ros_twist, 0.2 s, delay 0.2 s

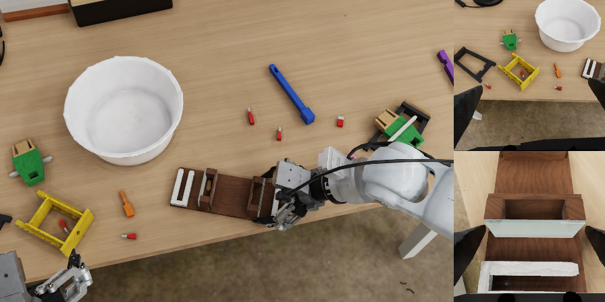R 555 -76 9, 30 64 -71, 91 -42 0, 93. L 429 269 308, 73 -1 -68, 5 -100 6, 101. Camera 181 80 1010, 44 -11 -89, -24 -97 0

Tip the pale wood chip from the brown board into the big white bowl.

right_twist: {linear: {x: -0.001, y: 0.000, z: -0.005}, angular: {x: -0.01, y: -0.01, z: -0.01}}
right_gripper: {position: 0.054}
left_twist: {linear: {x: 0.000, y: 0.000, z: 0.000}, angular: {x: 0.00, y: 0.00, z: 0.00}}
left_gripper: {position: 0.101}
